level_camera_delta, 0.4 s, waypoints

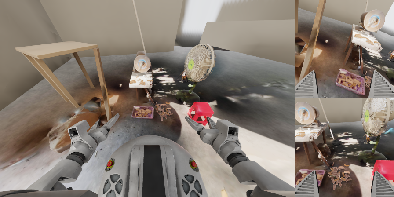R 301 424 294, 2 38 93, 100 1 -3, 119. L -241 434 299, 1 37 93, 94 -32 12, 119. Base. Camera 978, 0 67 74, 100 0 0

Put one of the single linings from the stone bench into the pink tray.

R500500500 L500500500 B519501482
